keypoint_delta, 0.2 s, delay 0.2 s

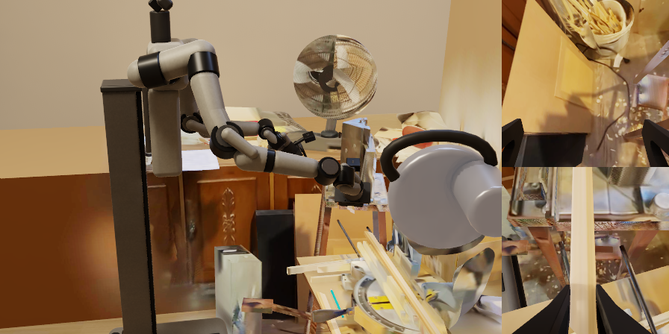R 304 709 1620, 10 71 70, 99 -1 -14, 19. L 223 778 2152, 69 68 23, 13 20 -97, 89. Base. Camera 894, 0 34 94, 100 0 0

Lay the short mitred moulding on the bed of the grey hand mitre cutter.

R505506552513499499476500505 L500500500 B500500500
